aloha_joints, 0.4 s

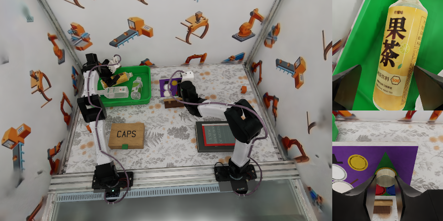R joints 35 104 60 27 30 10, 462 -83 141, 96 5 -26, 6 -100 0, 29. L joints 10 152 146 -49 29 65, 632 360 68, 59 -40 -70, -77 -53 -35, 87. Camera -193 27 950, 52 -1 -85, -5 -100 -2
[0.169, 2.650, 2.556, -0.854, 0.513, 1.142, 0.91, 0.614, 1.816, 1.046, 0.464, 0.529, 0.177, 0.30]

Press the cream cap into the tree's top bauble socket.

[0.168, 2.650, 2.550, -0.854, 0.513, 1.140, 0.91, 0.610, 1.823, 1.048, 0.467, 0.519, 0.171, 0.26]
